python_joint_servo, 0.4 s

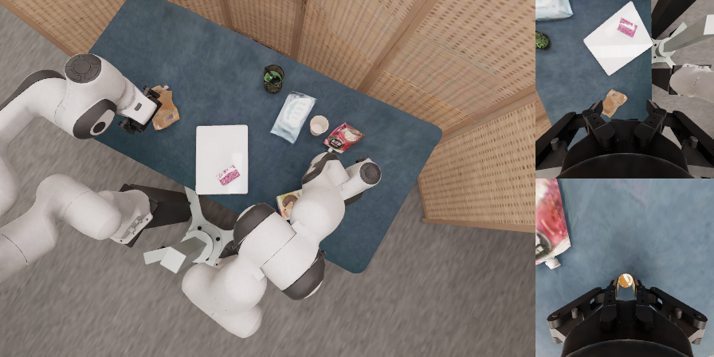R joints -5 30 -12 -122 14 151 -48, 540 -426 20, 0 1 -100, -41 -91 -1, 27. L joints -1 -40 0 -153 1 112 44, 333 248 314, 0 2 -100, -100 1 0, 85. Camera 293 -221 1186, 8 5 -99, 53 -85 0
right.servo_j([-0.086, 0.531, -0.214, -2.131, 0.238, 2.642, -0.842])
right.gripper.move(0.027)
left.servo_j([-0.018, -0.707, 0.003, -2.663, 0.018, 1.961, 0.765])
left.gripper.move(0.085)

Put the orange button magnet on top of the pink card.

right.servo_j([0.065, 0.270, -0.258, -2.350, 0.130, 2.603, -0.655])
right.gripper.move(0.000)
